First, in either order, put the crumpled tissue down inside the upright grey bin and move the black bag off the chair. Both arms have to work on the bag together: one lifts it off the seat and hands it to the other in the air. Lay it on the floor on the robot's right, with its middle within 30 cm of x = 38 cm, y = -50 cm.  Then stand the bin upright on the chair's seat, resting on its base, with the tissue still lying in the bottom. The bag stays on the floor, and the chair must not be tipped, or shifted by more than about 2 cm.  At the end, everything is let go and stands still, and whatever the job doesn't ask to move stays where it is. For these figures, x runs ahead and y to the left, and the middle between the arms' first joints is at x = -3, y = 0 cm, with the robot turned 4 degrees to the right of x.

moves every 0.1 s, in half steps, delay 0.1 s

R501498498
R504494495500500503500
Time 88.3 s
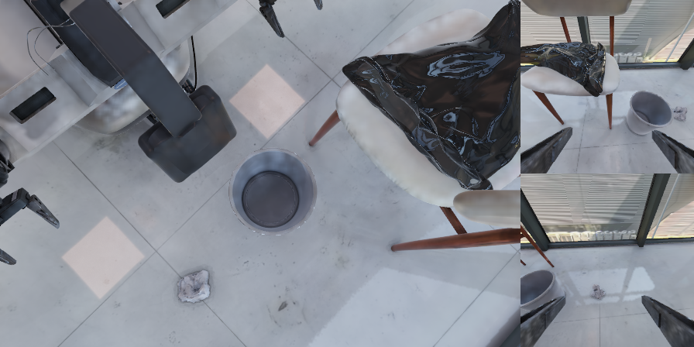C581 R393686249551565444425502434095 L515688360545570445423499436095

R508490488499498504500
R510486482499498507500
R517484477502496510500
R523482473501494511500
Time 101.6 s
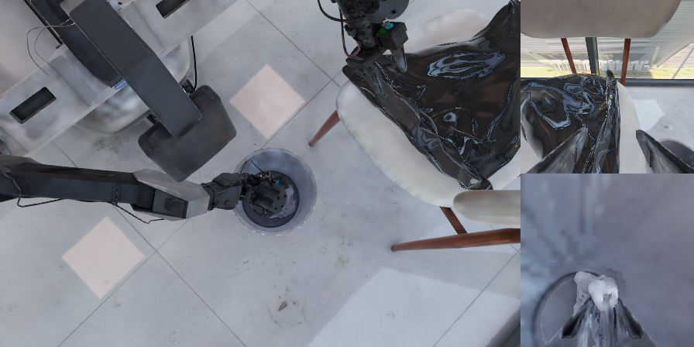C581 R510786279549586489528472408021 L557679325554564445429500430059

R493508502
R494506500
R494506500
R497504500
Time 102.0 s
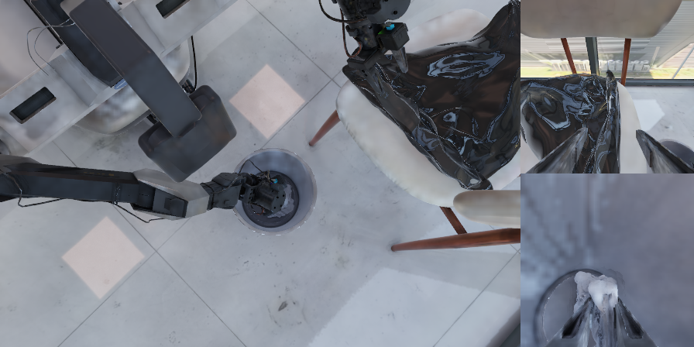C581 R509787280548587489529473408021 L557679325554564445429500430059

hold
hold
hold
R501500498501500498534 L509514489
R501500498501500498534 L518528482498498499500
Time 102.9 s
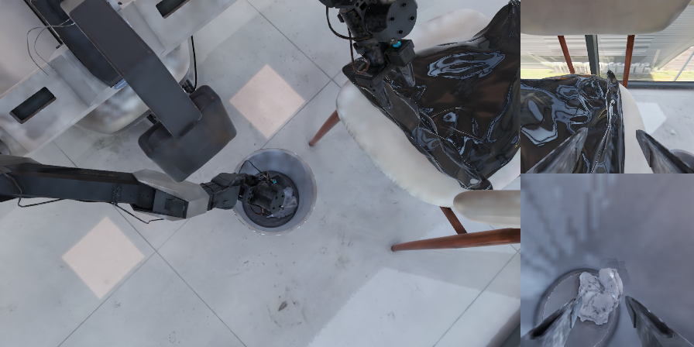C581 R509787280549587490529473408055 L563686319556562445430500429059

R493460505 L512530486
R490442505 L511522491
R486422507 L504514495502500501460
R486414504 L501506498500500500460
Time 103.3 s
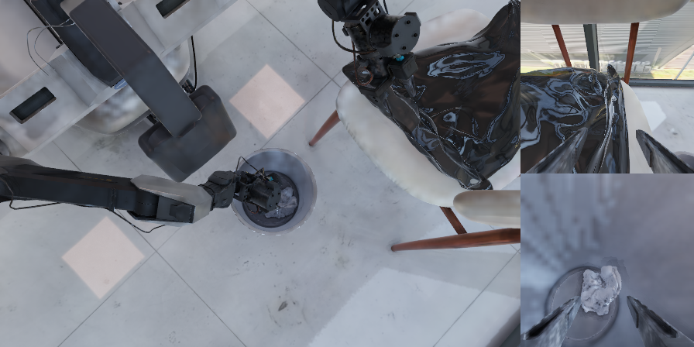C581 R505782281548587490530473408058 L565691317555564446430499428052

R486414501 L501500498500500500460
R489414501 L500500500500500500474
R490414502 L500500500500500500480
R495412503 L499500502500500500480
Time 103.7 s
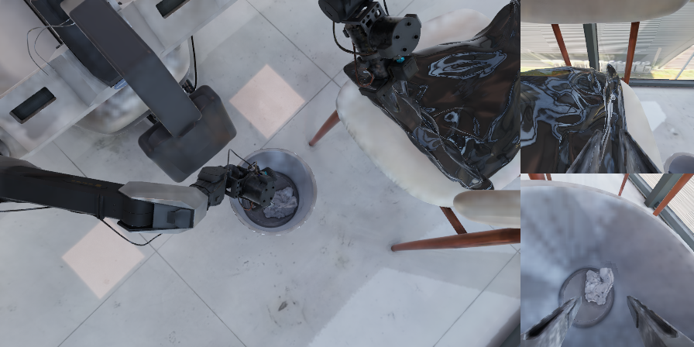C581 R501766282548587490530473408058 L566691316555563446430499428020

R499436502 L499500502500500500480
R501436496503496497500
R496430489504494498500
R495420488505492497500
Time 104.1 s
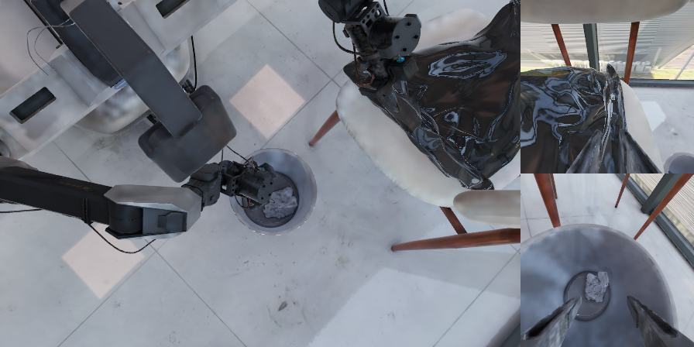C581 R500754281548587491532474409058 L566691316555563446430499428020

R503436490504494495500
R502438486505492497500
R496434483508486499500
R493426481511484499500
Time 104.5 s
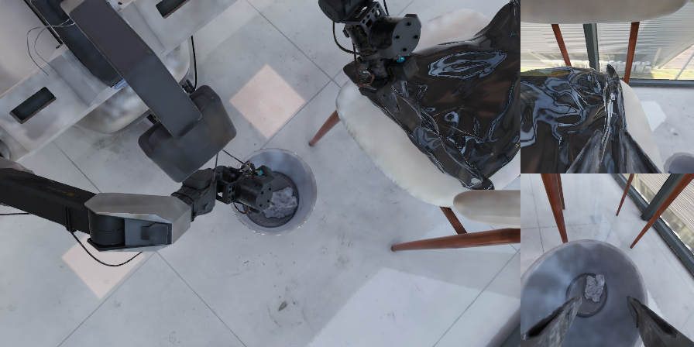C581 R499743279548587499539478410058 L566691316555563446430499428020

R496416470511486496500 L496488499
R491418468510486495500 L494476498500502500490
R489428472508488497500 L493468496
R484424470510486498500 L474448491498510496490
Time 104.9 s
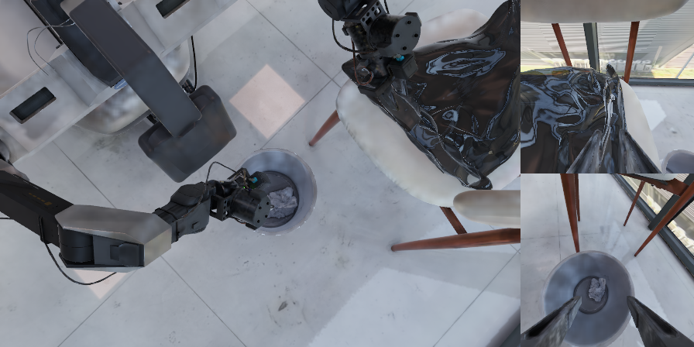C581 R498730276550586510547483413058 L565690317554565447430499428020

R479416469513482498500 L451434487498518499490
R480412465512484495500 L436438482495528496490
R482416463511488494500 L432450481494532495490
R485440474507492495500 L444472489496524499490
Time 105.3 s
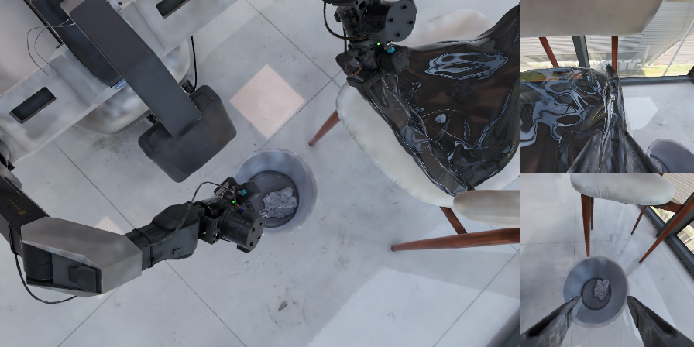C581 R493714271548584526559491420058 L553680314546564438419500441020

R481444479507490495500 L442486487497526500490
R474436481510486498500 L435490484500534500490
R482456482506492500500 L454494489499524502490
R488450477505494494500 L456496486497524500490
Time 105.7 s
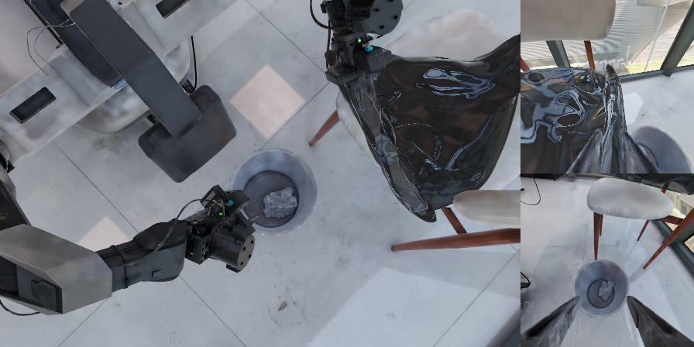C581 R489704267547582533565493424058 L543678312533564430410499456020

R477444483510490495500 L445500481500532500490
R472442484510488498500 L436502474499538502490
R477436478508490494500 L437504469499540502490
R479442482508490494500 L439508466500538500490
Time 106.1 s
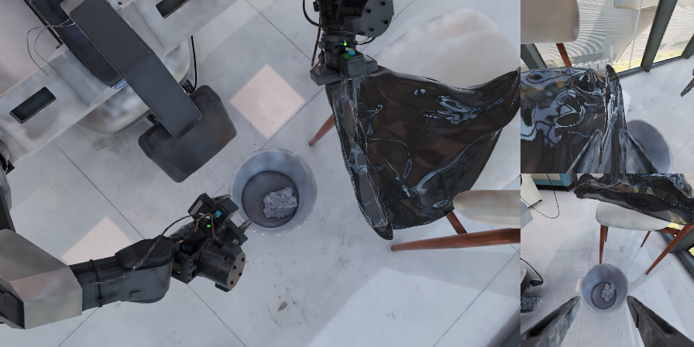C581 R484694266545578543571497430058 L532678308517563424402501479020

R477448483507490495500 L438512462502538501490
R481452486507492495500 L437514456500540503490
R481454489510492495500 L438516455500540503490
R482462493508492497500 L438520455502538501490
